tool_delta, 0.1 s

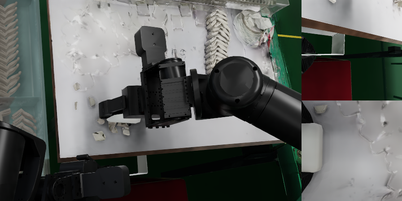R 260 695 205, -2 100 9, 99 1 15, 72. L 259 740 72, 75 64 17, 15 9 -98, 2. Camera 697, 41 86 30, 90 -43 0

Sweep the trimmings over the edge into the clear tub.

R484501500500500500460 L500500500500500500498
